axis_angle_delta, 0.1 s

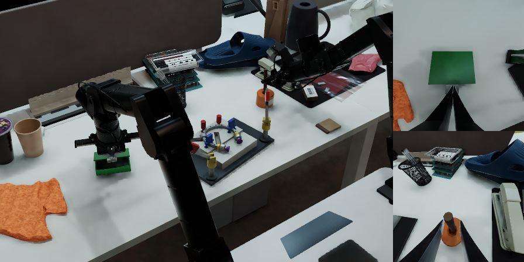R 514 -265 85, 76 36 -54, 35 -93 -13, 29. L 472 298 68, 31 -14 -94, -38 -92 1, 0. Camera -506 682 918, 67 -44 -60, -56 -83 0

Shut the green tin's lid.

right position: 0.0 0.0 0.0; gripper: 2.9
left position: -0.7 0.5 -2.7; rotation: 0.41 0.91 -0.03 3.6
